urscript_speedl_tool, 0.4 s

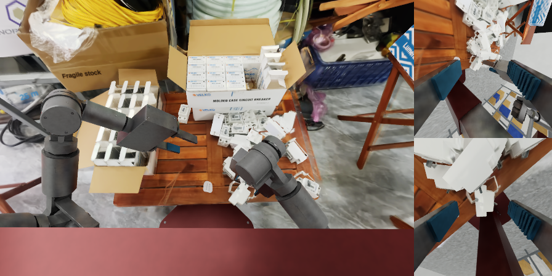R 139 670 176, 0 100 0, 76 0 -65, 74. L -65 516 253, 70 71 5, 71 -70 7, 68. Base. Head 0 62. Camera 792, 0 88 47, 100 0 0

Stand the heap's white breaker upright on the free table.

speedl(in_tool([-0.001, 0.002, 0.012, -0.01, 0.00, 0.00]), a=5) # right
rq_move(0) # right
speedl(in_tool([-0.001, -0.009, 0.009, 0.01, 0.00, 0.00]), a=5) # left
rq_move(29) # left
set_base([0.000, 0.000, 0.000])
set_head([0.00, 0.00])
